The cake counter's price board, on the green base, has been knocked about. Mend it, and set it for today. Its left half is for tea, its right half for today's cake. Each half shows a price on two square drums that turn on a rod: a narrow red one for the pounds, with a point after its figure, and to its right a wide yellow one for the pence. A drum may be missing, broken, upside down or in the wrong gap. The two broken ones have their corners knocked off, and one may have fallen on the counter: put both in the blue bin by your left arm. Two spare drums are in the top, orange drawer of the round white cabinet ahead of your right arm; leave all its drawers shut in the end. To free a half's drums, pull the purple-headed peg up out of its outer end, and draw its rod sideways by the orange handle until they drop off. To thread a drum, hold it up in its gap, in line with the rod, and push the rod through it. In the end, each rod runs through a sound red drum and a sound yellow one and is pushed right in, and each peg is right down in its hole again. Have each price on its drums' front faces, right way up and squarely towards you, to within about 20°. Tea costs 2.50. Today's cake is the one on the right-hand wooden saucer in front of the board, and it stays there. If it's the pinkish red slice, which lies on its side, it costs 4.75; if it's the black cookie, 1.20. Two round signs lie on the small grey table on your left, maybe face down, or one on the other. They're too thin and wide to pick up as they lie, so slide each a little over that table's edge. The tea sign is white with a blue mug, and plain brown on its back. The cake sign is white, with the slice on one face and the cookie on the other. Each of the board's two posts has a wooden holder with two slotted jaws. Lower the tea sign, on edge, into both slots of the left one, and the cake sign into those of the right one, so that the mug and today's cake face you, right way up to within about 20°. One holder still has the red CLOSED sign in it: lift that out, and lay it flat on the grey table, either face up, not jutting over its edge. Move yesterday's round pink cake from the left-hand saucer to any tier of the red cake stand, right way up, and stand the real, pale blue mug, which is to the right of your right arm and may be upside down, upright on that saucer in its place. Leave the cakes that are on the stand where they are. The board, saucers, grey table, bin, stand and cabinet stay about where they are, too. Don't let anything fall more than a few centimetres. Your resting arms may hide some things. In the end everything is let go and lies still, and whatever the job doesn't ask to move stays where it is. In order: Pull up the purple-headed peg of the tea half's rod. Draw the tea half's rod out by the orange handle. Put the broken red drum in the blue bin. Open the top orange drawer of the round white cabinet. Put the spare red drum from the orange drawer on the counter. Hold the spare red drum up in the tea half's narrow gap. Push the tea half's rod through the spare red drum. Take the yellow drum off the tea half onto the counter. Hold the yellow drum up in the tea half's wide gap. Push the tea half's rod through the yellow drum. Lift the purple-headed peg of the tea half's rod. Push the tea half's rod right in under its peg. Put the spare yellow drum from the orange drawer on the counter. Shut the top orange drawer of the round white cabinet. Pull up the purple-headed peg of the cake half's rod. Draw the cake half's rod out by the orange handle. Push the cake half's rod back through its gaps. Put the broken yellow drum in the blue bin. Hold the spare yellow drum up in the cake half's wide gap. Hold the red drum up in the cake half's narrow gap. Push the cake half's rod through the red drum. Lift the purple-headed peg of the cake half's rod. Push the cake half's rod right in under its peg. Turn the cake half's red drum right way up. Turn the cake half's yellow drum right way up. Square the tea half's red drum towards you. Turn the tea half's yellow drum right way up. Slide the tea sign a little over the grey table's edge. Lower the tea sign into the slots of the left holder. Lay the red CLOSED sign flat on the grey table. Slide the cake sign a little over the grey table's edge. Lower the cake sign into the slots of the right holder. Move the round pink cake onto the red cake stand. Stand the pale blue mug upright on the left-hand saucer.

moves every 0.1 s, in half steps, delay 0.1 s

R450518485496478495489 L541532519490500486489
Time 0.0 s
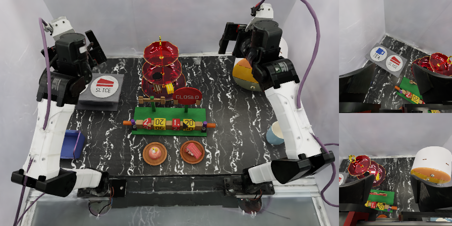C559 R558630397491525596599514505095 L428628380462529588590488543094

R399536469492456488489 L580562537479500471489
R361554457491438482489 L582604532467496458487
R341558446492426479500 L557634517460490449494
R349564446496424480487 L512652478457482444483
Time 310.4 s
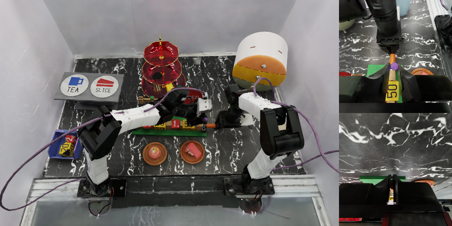C559 R556730362491600500497500400006 L541705358591542500497506400016

R478476496507502504500
R476474495508502506500
R474474495508502506500
R474474495507502508500
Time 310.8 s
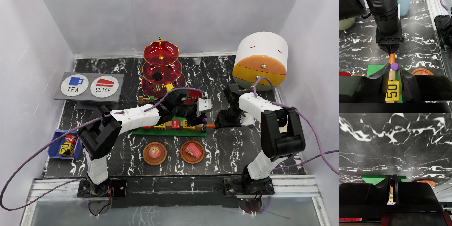C559 R556729362493600502496502400006 L541705358591542500497506400016

R474478495507500508500
R473480493505500511500
R474480495505500511500
R473482493505500511500
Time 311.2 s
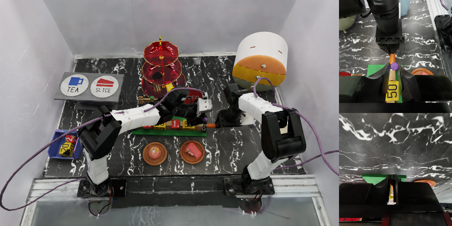C559 R556728362494600503496503400006 L541705358591542500497506400016

R473482493505500511500
R475484493503498512500
R500500500500500500500
R500500500500500500500
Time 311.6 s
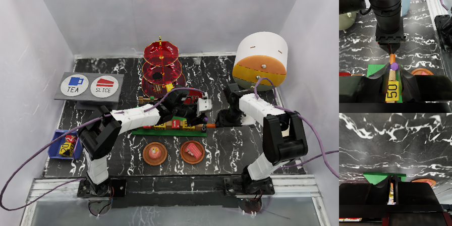C559 R556726362495600505495505400006 L541705358591542500497506400016

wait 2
R510504497
R521506494
R523516493494498502500
R525524493490498501500
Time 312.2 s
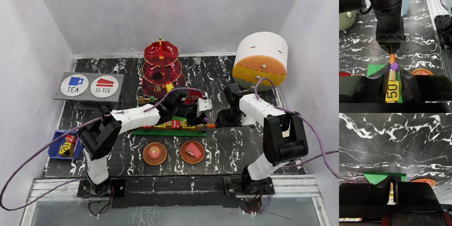C559 R556726362494600506495505400006 L541705358591542500497506400016

R525528493487498500500
R525534493487498498500
R523540493484498496500
R523542493484498496500
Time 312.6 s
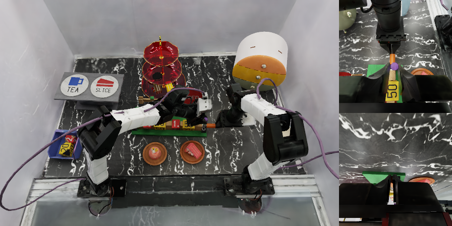C559 R556727361490599503495503400006 L541705358591542500497506400016

R524544495484498494500
R526540497486500494500
R527534499490500493500
R527526500491500492500
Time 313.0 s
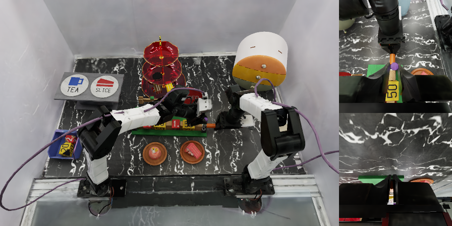C559 R556731360488599497496497400006 L541705358591542500497506400016

R528522502493500492500
R528522502493500492500
R528520502495500491500
R528520504495500491500
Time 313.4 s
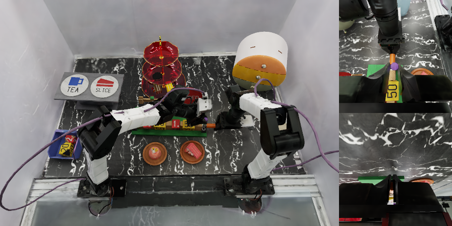C559 R556731361487599497496496400006 L541705358591542500497506400016

R526516503497500490500
R520510503498500492500
R513504502500500494500
R507500504
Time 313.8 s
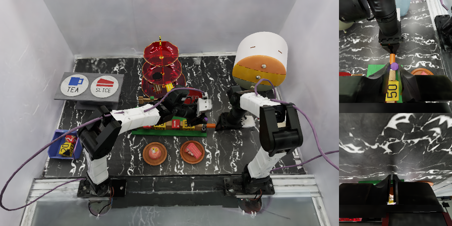C559 R558733360489599495496494400006 L541705358591542500497506400016

R505500503
hold
hold
hold
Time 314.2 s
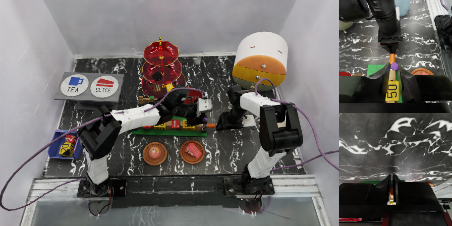C559 R559733361490599495496495400006 L541705358591542500497506400016

hold
R495496497
R489494497502500499500
R487492498
R485490498
R481486499504500501500
R483484499
R483480499507502502500
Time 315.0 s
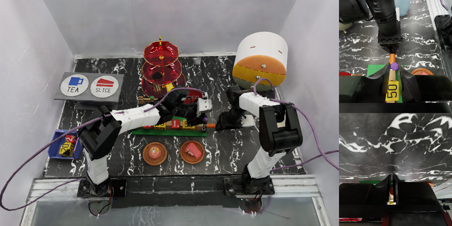C559 R558733361491599496497495400006 L541705358591542500497506400016

R484476501509502502500
R484474501509502502500
R484472501511502503500
R483472499509502504500
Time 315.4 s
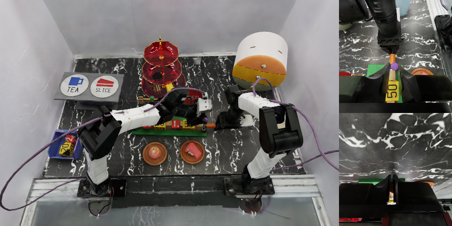C559 R556732361491600498496497400006 L541705358591542500497506400016

R485474498509502502500
R482476497509502502500
R480474495509500504500
R480474495508500506500
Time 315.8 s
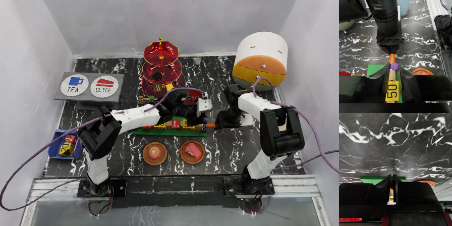C559 R556730362493600501496500400006 L541705358591542500497506400016

R476472497509500508500
R472472496509500508500
R472472496509500510500
R472474496507500510500
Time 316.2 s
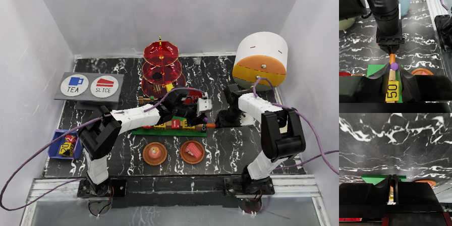C559 R556729362495600503495502400006 L541705358591542500497506400016

R471476494506498513500
R471480494506498513500
R471482494506498513500
R471482494506498513500
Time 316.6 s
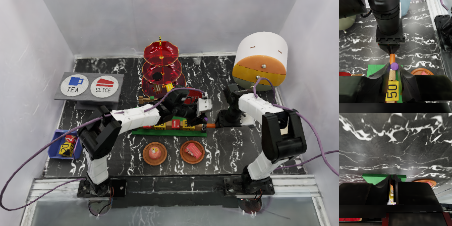C559 R556728362495600504495503400006 L541705358591542500497506400016

R500500500500500500500
R500500500500500500500
hold
hold
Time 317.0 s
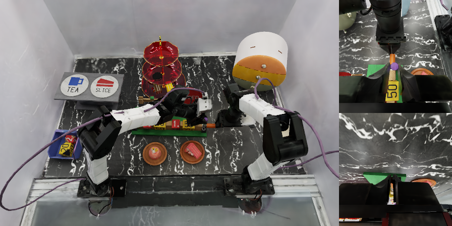C559 R556727362495600505495505400006 L541705358591542500497506400016

R510500499 L501508502498500501490
R520498498 L502514501
R527496499 L504518501497500503490
R527496499 L504516501
R523496500 L503516503
R518498499 L505514503499500502490
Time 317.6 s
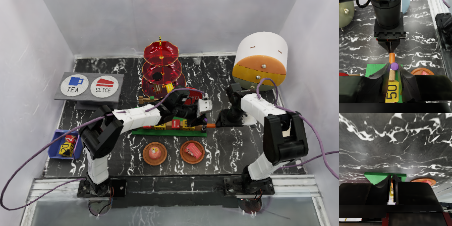C559 R558726362493600505494505400006 L541708358590544499497504400016

R516498497 L506512505
R516498497 L504514505497500503490
R516498499 L504516507
R514500498 L504512505
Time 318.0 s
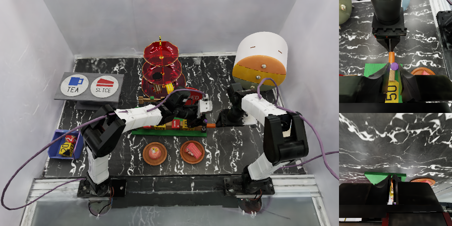C559 R558726362492600505495505400006 L541710358589545499497503400016

R512500497 L501508504
R508502498
R506502498 L503498503
R504502499 L502498501
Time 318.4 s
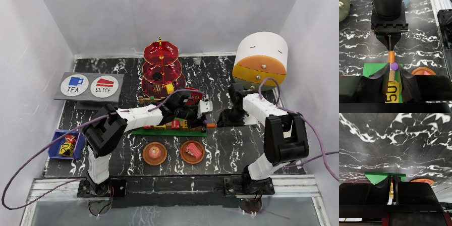C559 R559726362493600505495505400006 L541711358589546498497502400016

L502498501
L502498501
L502498501
L502498501
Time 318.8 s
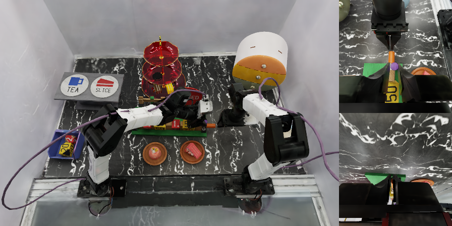C559 R559726362494600505495505400006 L541711358589546498497502400016

L502496501
hold
hold
hold
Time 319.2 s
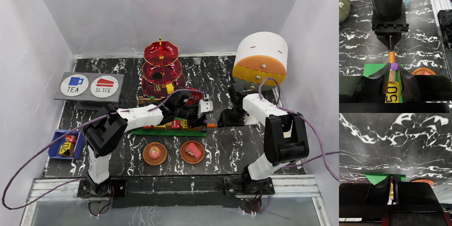C559 R559726362494600505495505400006 L542711359589545498497503400016

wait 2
L498500499
L494500502
L494500500
L496500499
L496500499
L494500500
L496500499
L496502499
L494500502
L494502502
L496502501
L496502501
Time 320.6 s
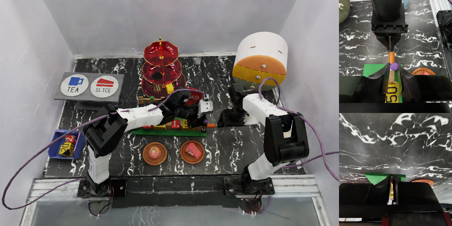C559 R559726362494600505495505400006 L542711358589545498496502400016

L496502501
L496502499
L496502499
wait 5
L500496500500498500504
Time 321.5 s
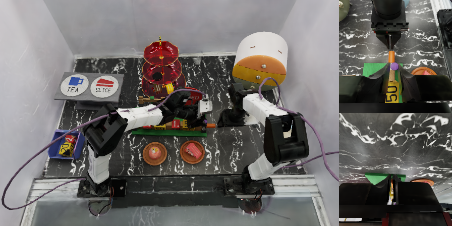C559 R559726362494600505495505400006 L541712358589545498496502400016

L498496501
L498500501
L499506502499498502500
L501508504
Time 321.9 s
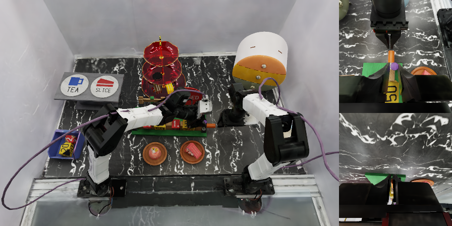C559 R559726362494600505495505400006 L541712358589546497496501400017

L503512503
L504516505497498503500
L504522505497498505500
L504522505495498506500
L504522505495498506500
L504520505497498505500
L504522505495498506500
L504522505495498506500
L503520503
L501518502
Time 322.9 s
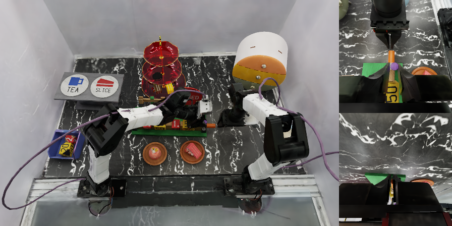C559 R559726362494600505495505400006 L541713359589546498497501400017

L498510499
hold
hold
hold
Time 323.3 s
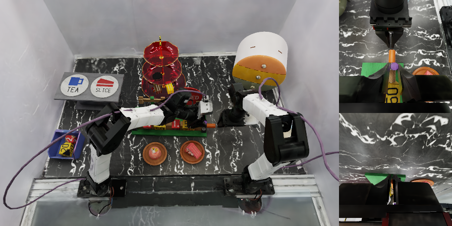C559 R559726362494600505495505400006 L541715359588547497497501400017

hold
hold
L500500500500500500500
hold
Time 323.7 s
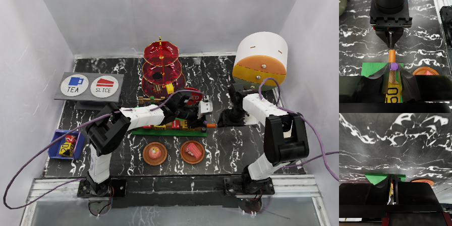C559 R559726362494600505495505400006 L541715359588547498497501400017

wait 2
R511478495507470490500 L500504500
R524456489515440479500 L500508500498500501500
R535434484520412469500 L501512502
R541420484525398464500 L502518501497500503500
R542414486526388461500 L502516501
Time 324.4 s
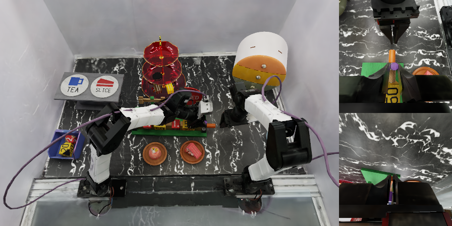C559 R562721360499599511518511402006 L541715359588547498497501400017

R543418483525386457500 L501514502
R545420483525384455500 L500506500500500500524
R544420485525384455500 L500504500500500500524
R547414489526386455500 L501504502500500500519
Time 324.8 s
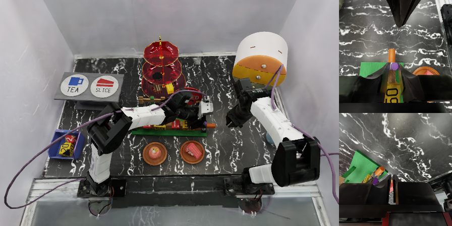C559 R568708356506596526570515430006 L541717359587549497497499400039

R547410489526386455500 L503500503
R554392484524398460500 L493474504
R561376482520410463500 L483450505
R549404490513438473500 L461430509506500507500
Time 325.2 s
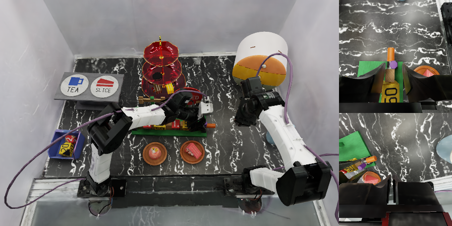C559 R574694352505591541596507472006 L540718358586551496497497400040

R527444494507460481500 L446406514512500513500
R507484496499474490500 L417406524520498532513
R501494504498484494500 L400418527527498549513
R501492510501490498500 L379456529528498569516
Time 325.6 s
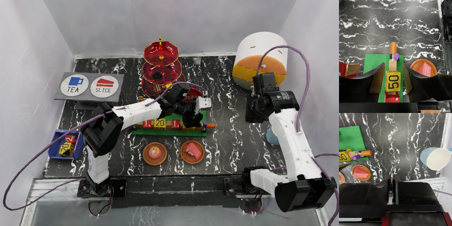C559 R578688350505590544599501486006 L533707362580560500499501400052

R500492513501492498500 L360496526527498586508
R498492513504494499500 L358526520523498587506
R500492513 L364542519520498582500
R499492511 L398562513513500561500
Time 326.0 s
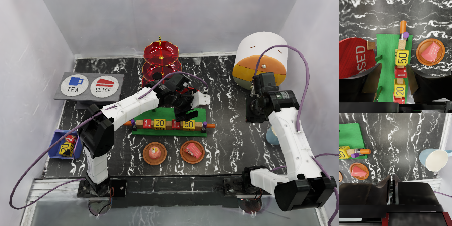C559 R578688351505590543599499490006 L518705367556582511499513401060

R498494509 L429570508508502541500
R498496509 L460550505505504524500
R500498506 L473534501504504513500
R500498506 L484520503504504507500
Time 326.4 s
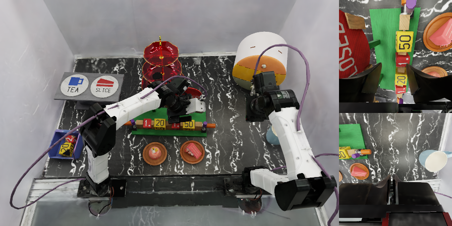C559 R578687351505590544600500490006 L511712367542590513497515401060

R499498504 L486514502504504505500
L490510503504504505500
L493508504
L492506502
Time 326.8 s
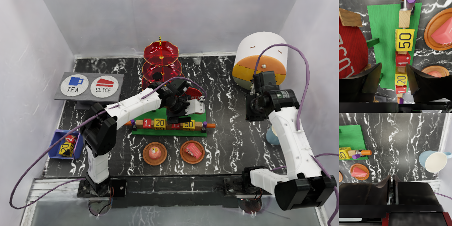C559 R578687352505589545600500490006 L510713367541590513497516401060

L494506502
hold
L501496504
L503496503
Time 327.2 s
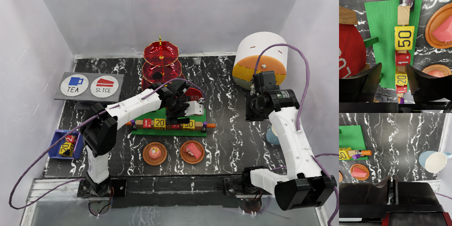C559 R578687352505589545600500490006 L509714367539591513495516401060

L502496501
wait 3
L499498504499496498500
L500500506499494498500
L500500506499494498500
hold
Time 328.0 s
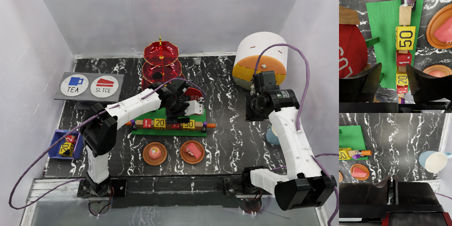C559 R578687352505589545600500490006 L509714368540591514495517402060

hold
hold
hold
L499516498
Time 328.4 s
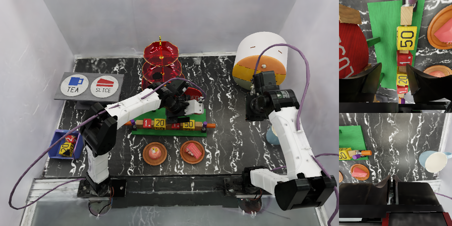C559 R578687352505589545600500490006 L509714368540591514496517402060

L499532498
L499544496496498501500
L498548494
L502542493494498500500
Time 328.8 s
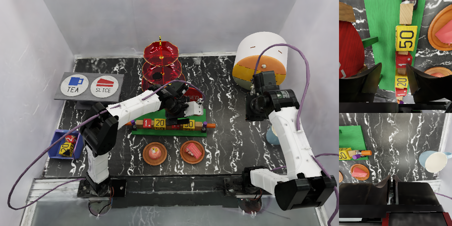C559 R578687352505589545600500490006 L508717368540591513498516401060

L504544493494500500500
L505544496494500500500
L506544498
L506542500494502500500
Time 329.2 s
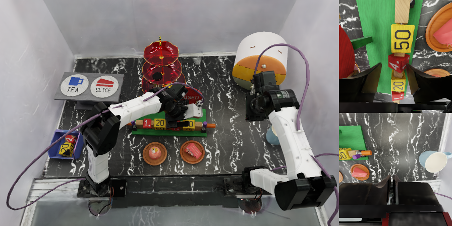C559 R578687352505589545600500490006 L508722366539591510499511401060

L506536500494502500500
L506524498496502499500
L504518499
L504512499
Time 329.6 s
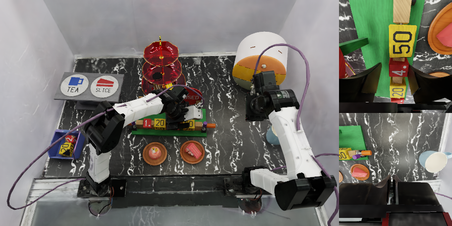C559 R578687352505589545600500490006 L508725366538592509499510401060

L504510499
L502508485497502497520
L502504472497502497520
L500468473496502499514
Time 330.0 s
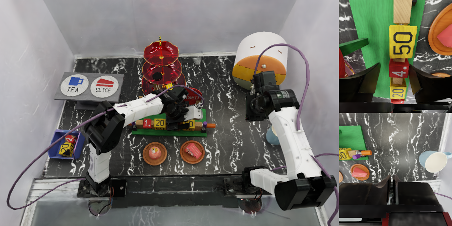C559 R578687352505589545600500490006 L508727365538592509499510401079

L505422480
L507380490
L510354493502504493500
L504382484501504496500
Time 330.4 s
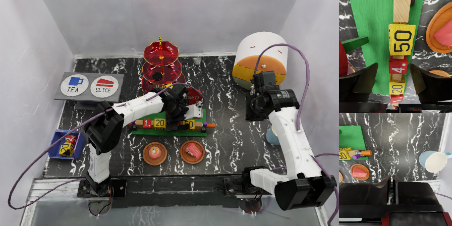C559 R578687352505589545600500490006 L509718367539592509500510401080

L494424473
L489462468494504502500
L490478472492504502500
L495476476496504501500
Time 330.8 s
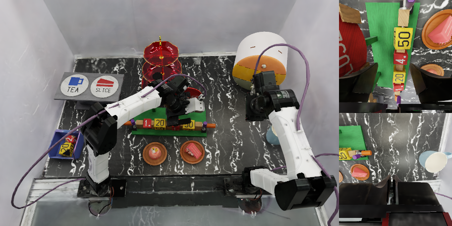C559 R578687352505589545600500490006 L509712366539592509500510401080

L498476480
L503474482
L505474490
L509476495502502493500
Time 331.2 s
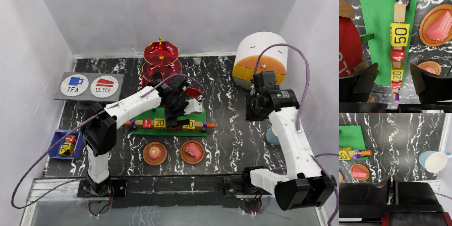C559 R578687352505589545600500490006 L507710364537592508499509400080

L508486498
L504498499
L502506501
L501508502
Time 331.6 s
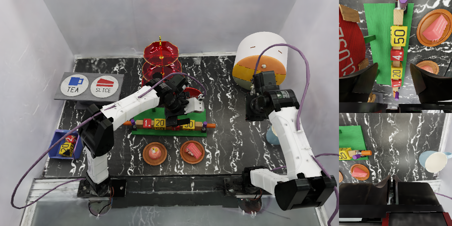C559 R578687352505589545600500490006 L508708364540591508499509400080

L501508502
L501508502
L501506502
L501506502
L501506502
L501506502
L501506502
L500506500
L500508500
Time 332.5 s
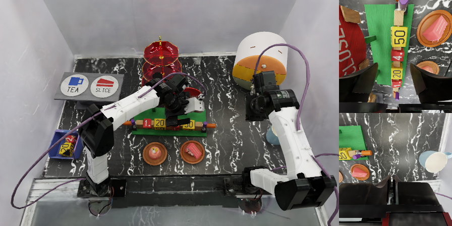C559 R578687352505589545600500490006 L508707364540591509499510400080

L498508499
L498508499
L498508499
L498506499
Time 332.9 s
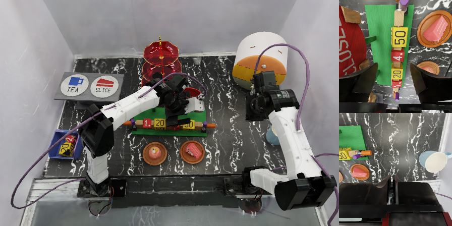C559 R578687352505589545600500490006 L508708364541591509499510400080

L498506499
L498506499
L499504498
hold
hold
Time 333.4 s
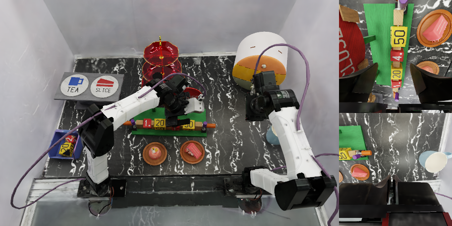C559 R578687352505589545600500490006 L508708364540591508499509400080

hold
L500506515505502503494
L501508525509502502494
L502508529511502501488
L504512528513504502488
L500516527513504502488
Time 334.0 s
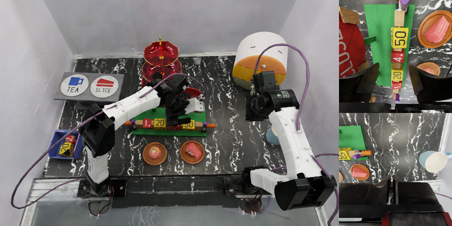C559 R578687352505589545600500490006 L509709365541591509499510401066

L497520526512504505494
L493524521510502505500
L495522520509502504500
L492524517509502504500
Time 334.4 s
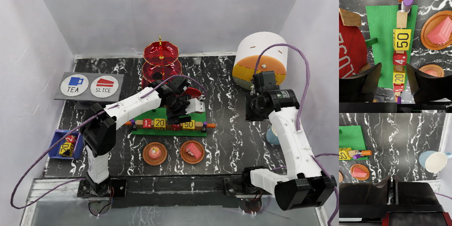C559 R578687352505589545600500490006 L510711366541591510498512401061

L494518516509502504500
L494510516509502504500
L495504518509502504500
L494502516507502504500
